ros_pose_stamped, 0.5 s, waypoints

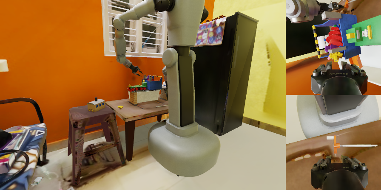R 179 -84 67, -15 1 -99, 24 97 -3, 30. L 467 77 298, -4 -80 -59, 19 58 -79, 29. Camera -814 885 450, 81 -53 -25, -54 -84 1
right_pose: {position: {x: 0.1787, y: -0.0844, z: 0.0670}, orientation: {x: -0.120, y: -0.990, z: 0.005, w: 0.077}}
right_gripper: {position: 0.0303}
left_pose: {position: {x: 0.4668, y: 0.0773, z: 0.2984}, orientation: {x: 0.093, y: 0.888, z: -0.450, w: 0.024}}
left_gripper: {position: 0.0294}

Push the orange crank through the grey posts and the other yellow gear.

right_pose: {position: {x: 0.1755, y: -0.0832, z: 0.0633}, orientation: {x: -0.124, y: -0.989, z: 0.013, w: 0.079}}
right_gripper: {position: 0.0301}
left_pose: {position: {x: 0.4591, y: 0.1455, z: 0.3135}, orientation: {x: -0.189, y: 0.840, z: -0.509, w: 0.002}}
left_gripper: {position: 0.0297}
